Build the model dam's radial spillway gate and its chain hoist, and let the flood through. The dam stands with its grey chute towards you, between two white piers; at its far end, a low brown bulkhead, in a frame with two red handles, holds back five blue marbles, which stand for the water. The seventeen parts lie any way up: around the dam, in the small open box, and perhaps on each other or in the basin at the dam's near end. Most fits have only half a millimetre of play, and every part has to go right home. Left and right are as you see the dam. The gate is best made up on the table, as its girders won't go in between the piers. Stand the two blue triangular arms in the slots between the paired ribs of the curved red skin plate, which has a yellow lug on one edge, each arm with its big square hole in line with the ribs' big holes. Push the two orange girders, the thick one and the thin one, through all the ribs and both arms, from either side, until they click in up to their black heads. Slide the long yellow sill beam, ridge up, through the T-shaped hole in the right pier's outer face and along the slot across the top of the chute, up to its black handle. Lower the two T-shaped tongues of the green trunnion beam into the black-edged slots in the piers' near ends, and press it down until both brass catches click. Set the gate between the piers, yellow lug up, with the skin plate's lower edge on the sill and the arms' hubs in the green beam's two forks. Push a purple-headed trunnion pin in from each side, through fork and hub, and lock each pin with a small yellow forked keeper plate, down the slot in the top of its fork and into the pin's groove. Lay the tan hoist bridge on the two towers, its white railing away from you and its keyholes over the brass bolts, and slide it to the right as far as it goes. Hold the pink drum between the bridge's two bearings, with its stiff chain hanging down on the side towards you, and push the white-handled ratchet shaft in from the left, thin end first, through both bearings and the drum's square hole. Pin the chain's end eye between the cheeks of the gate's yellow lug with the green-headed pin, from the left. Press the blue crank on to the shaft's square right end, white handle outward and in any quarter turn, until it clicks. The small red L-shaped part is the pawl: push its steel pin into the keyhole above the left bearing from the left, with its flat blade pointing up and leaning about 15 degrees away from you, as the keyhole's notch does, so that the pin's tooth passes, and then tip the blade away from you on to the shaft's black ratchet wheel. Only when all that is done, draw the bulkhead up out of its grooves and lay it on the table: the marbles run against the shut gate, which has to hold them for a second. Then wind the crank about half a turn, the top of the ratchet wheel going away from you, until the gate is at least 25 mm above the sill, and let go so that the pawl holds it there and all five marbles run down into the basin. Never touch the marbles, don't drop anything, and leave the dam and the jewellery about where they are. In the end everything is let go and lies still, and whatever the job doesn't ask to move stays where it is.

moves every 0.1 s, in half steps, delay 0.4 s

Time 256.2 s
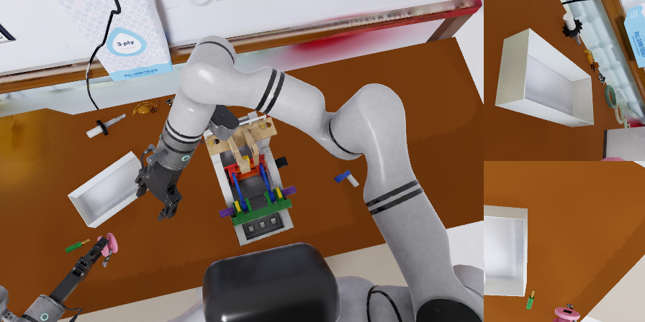C576 R463672271460581457568495427057e544617290 L432705255541548577535413535043e437652158

L561460522498486444490e542514503
L549466519498490454490
L542470515498494463490
L530478513500496471490
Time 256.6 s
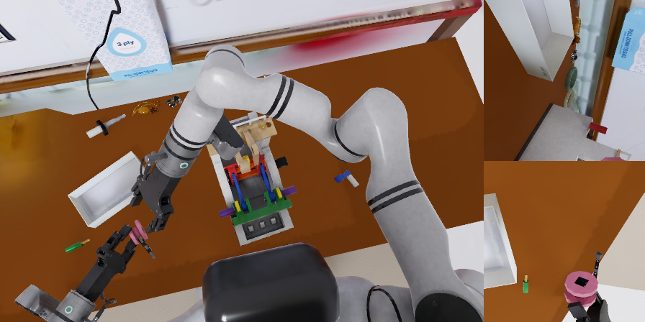C576 R460670266453573451557483419057e547623291 L450695261548527584481410540043e446654157

L520482511501496478490
L509490506499498487490
L500496502
L496498501
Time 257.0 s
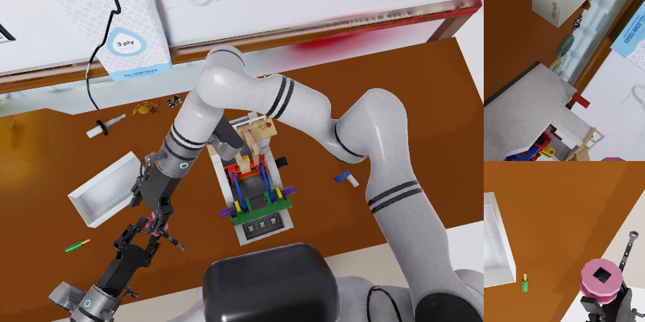C576 R460670266452573451557483419057e547623291 L461689264550514586452422541043e452656158

L498498502
L498498502
L498498502
hold
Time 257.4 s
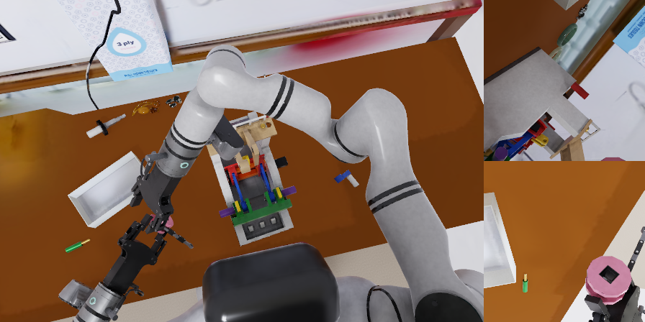C576 R460670266452573451557483419057e547623291 L463687265550510586445427541043e453657158

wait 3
R511516505503500495500
R523530509507498487500
R532544513512496482500
R536548514515496479500
R527548506510496482500
R515544499507498487500
R502536492503498495500
R492526488
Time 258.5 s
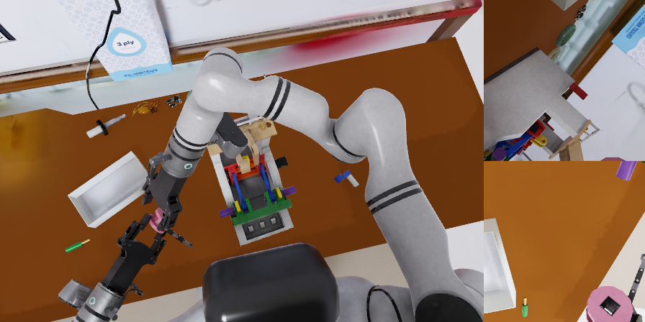C576 R465677268461580455556482419057e547623291 L463687265550510586445427540043e453657158

R493514492500500500460
R499504496500500500460
R500500500502500500460
R500500500502500500460
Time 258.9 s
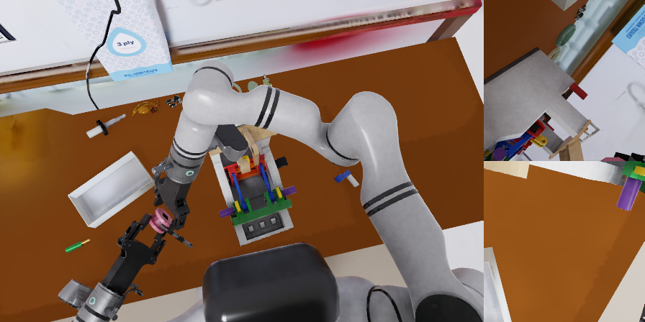C576 R468685268467585458556481419057e545624290 L463687265550510586445427540043e453657158

R498500500500500500460
R498500500500500500460
hold
hold
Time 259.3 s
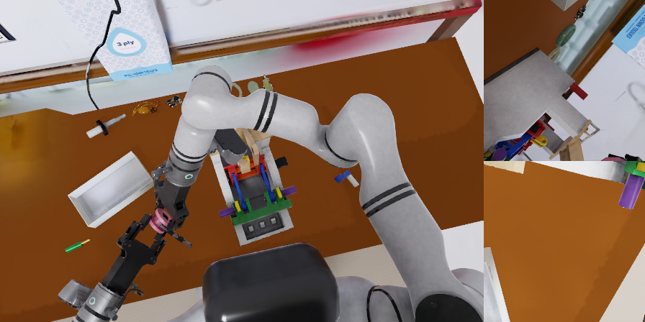C576 R467686268467585458556481419044e544625290 L463687265550510586445427540043e453657158

hold
hold
L500498500500500500514
L500498500500500500511
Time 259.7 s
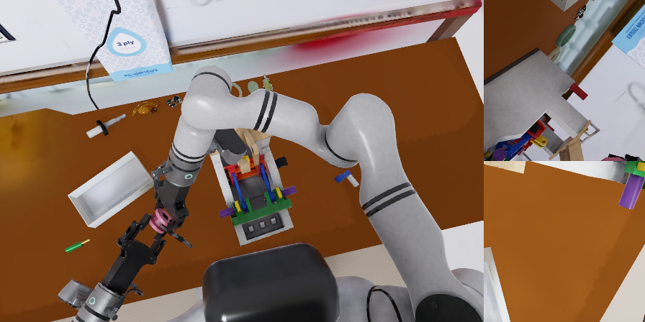C576 R467686268467585458556481419044e544624290 L463687265550510586445427540043e453657158

L500498500502500500509
hold
hold
hold
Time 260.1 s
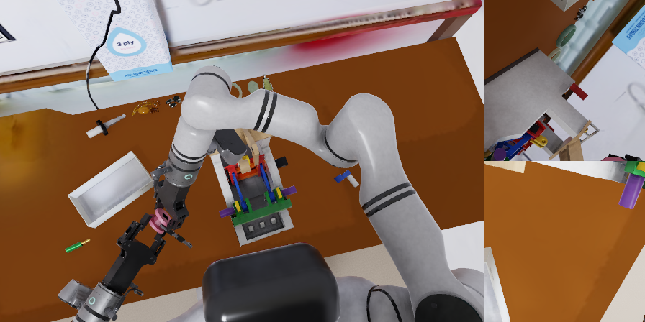C576 R467686268467585458556482419044e544624290 L463687265550510586445427540048e453657158

L488500481
L476498462
L456518496494498507500
L444536539491498512500
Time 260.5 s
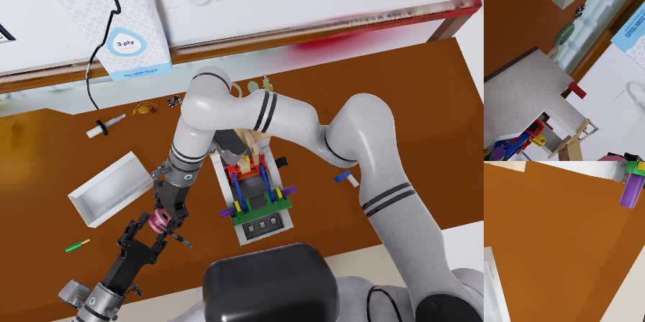C576 R467686268467585458556482419044e544624290 L463687265550510586445426540053e453657158

L437548574490500518477
L435556590489500520477
L435556600491500521485
L436556603489500520500
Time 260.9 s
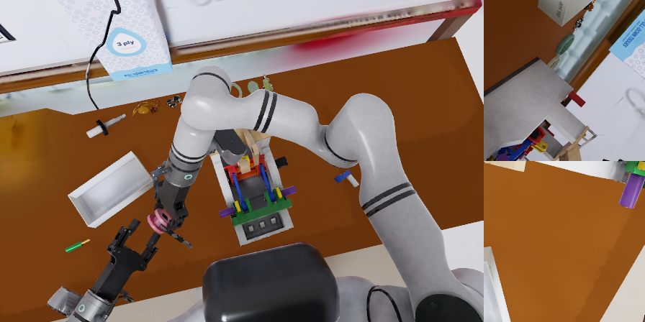C576 R467686268467585458556482419044e544624290 L456689263548513586447426541053e449656159

L436554605489502522500
L436554603489502522500
L442552598489502520500
L444548596490502518500
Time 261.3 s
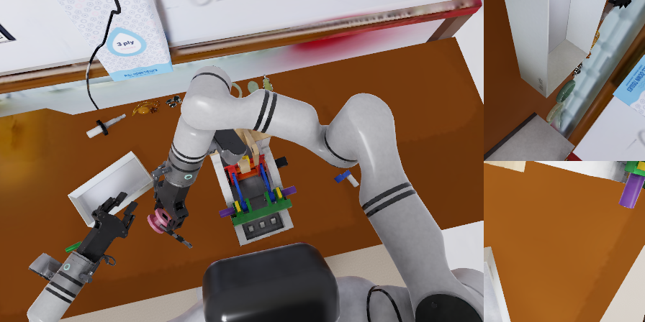C576 R467686268467585458556482419044e544624290 L442701281545527585456423547031e434662171

L450542585490504516500
L456536576493504515500
L465530564494502511500e487496585
L473524556496502509500
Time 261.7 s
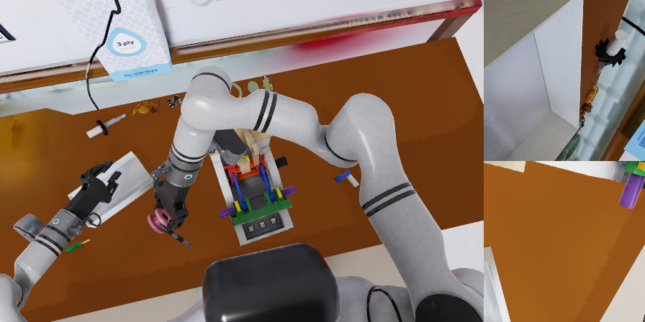C576 R467686268467585458556482419044e544624290 L429713301540540582467422554030e421664189

L485518542496504507500
L489512532497502505500
L492504519
L498500508
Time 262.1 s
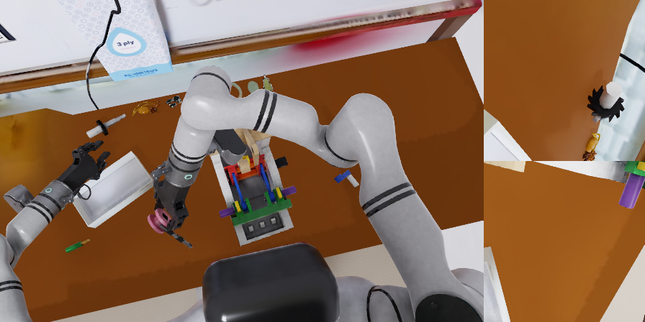C576 R467686268467585458556482419044e544624290 L419721315536549579475423559030e416663208

hold
hold
hold
hold
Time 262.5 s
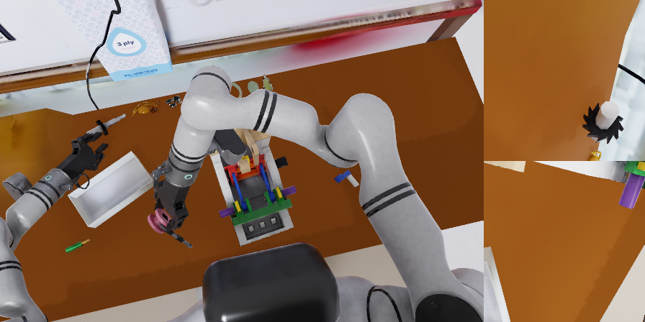C576 R467686268467585458556482419044e544624290 L417724321535552578478423560030e415662216

L484508507499494504500
L471518512496488509500
L463528518495482513500
L458532522495480515500
L469532522495486511500
L484524527498492508500
L498520526
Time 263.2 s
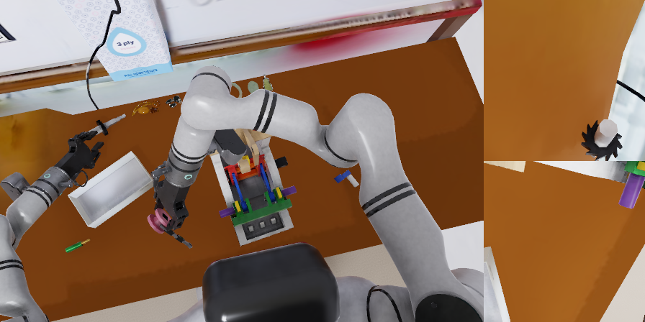C576 R467686268467585458556482419044e544624290 L412726323528554579478423560030e416662216

L505516524
L507506514500500500469
L507498506500502498469
L502500500500502500482
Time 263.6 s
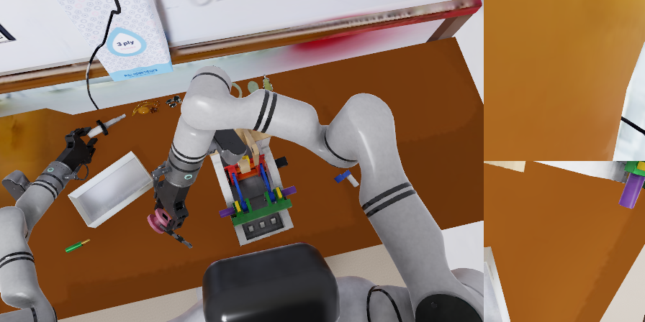C576 R467686268467585458556482419044e544624290 L406732327516558580478423560030e418663220

L500500502500500500484
L500500502500500500484
L500500500500500500484
hold
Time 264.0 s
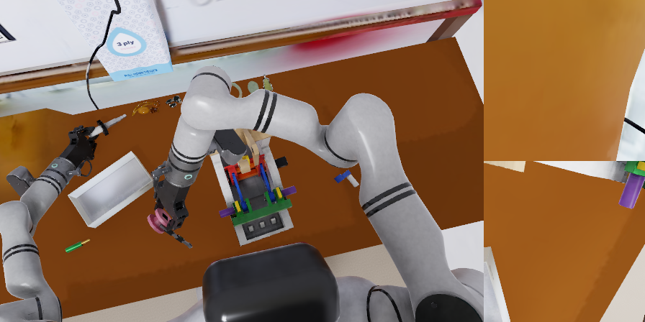C576 R467686268467585458556482419044e544624290 L407733329516558580478423560017e419663223

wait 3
R515490507500502502490 L500484500
R530480513499502506490 L500468500
R549466527498506508490 L511446498515496497490
R560458534498508510490 L524434495529492490490
R574450543499510512490 L539432492535488479490
R584446547499512512490 L544430493539488474490
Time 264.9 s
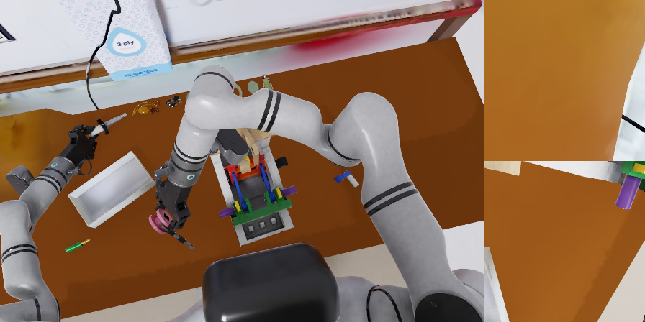C576 R469685268466584458556482419044e548625291 L408731330517558580477424560017e419663221

R591444553499512512490 L557424492541488464490
R591446553499514512490 L567416492541488456490
R590450555501514513490 L575412494536492449490
R590452557503514513490 L577410493531494443490
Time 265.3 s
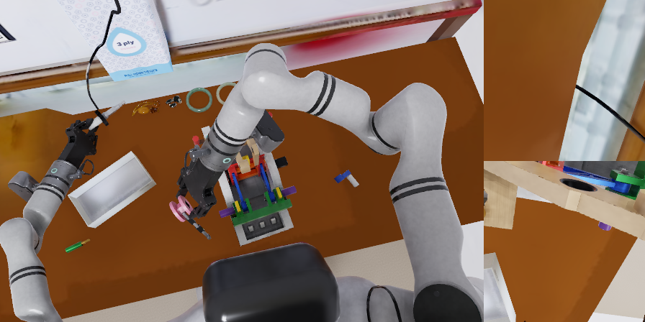C576 R479677272459581458554484417044e562625294 L412718330516542589470416545017e422667212

R582464563503518513490e581506475 L577412493521496441490
R578474566506518511490e570510472 L579416493512500437490
R553506567506518510490 L581422493499502440490e507496448
R529528566507520508490 L577426493488504444490e464484441
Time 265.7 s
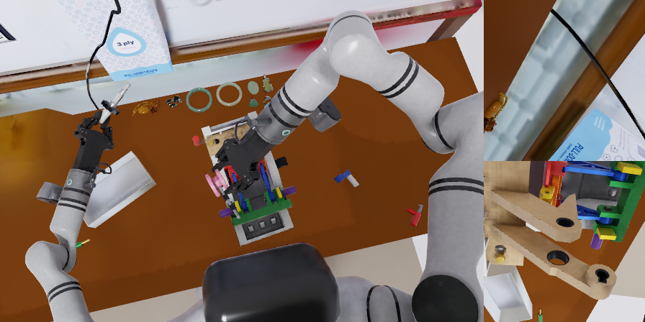C576 R499664284446575462548490413044e585624293 L427698329517507598439422516017e439676204

R504538546505514503490 L558444488481504457490
R486540528504508501490 L541460491479502473490
R485536511 L534470493479502483490
R493530505 L531472497480504487490
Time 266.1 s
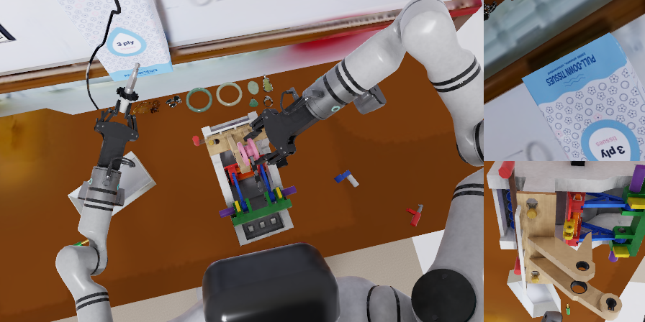C576 R512661297436571472538498407044e598626289 L446680328518494598410458513017e444677198

R498518502 L533472499476504489490
R498506502 L541468499472504486490
R500502502 L548466498470506489490
L548468498465504490490
